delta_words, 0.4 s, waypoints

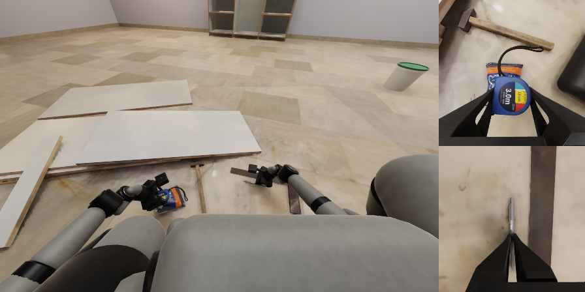R 228 719 408, -35 93 9, 27 1 96, 7. L -245 618 277, 42 87 27, 53 0 -85, 60. Base. Camera 738, 1 72 69, 100 -2 0

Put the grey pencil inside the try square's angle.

R right 1 down 1 away 1 tipaway 0 open 17 L right 23 down 6 near 1 tipnear 1 tipright 1 close 41
